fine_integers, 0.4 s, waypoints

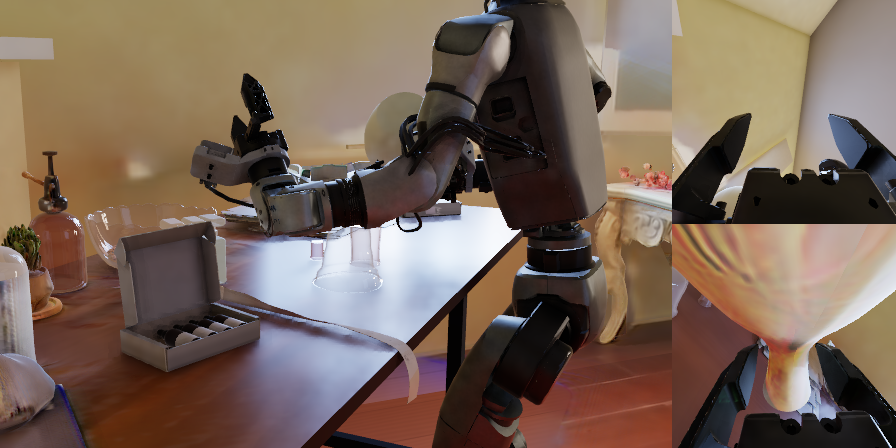R 220 -121 114, 87 49 -6, 40 -63 66, 58. L 275 251 254, 60 -30 74, -60 45 66, 81. Camera -380 1044 308, 53 -82 -21, -84 -54 1
21991,-12052,11364,17793,12708,20449,5777,27505,25096,25366,6191,4398,9215,8060

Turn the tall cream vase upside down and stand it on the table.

22338,-10052,10396,21177,9354,22657,1671,27501,25099,25392,6185,4378,9216,8180
